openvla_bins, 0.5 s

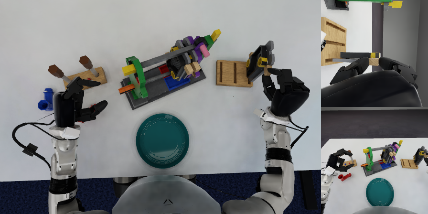R 310 -99 570, -28 -86 43, 0 -44 -90, 18, tips -12 68 124, -12 95 121, -48 41 56. L -158 -35 519, 83 -40 40, -18 -86 -49, 45, tips 11 50 125, 12 103 133, 47 35 55. Camera 692, 1 -20 -98

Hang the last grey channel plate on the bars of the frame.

128 128 128 128 128 127 0 128 128 128 128 128 128 128 128 128 128 128 128 128 128 128 135 128 128 128 128 128 128 128 128 128
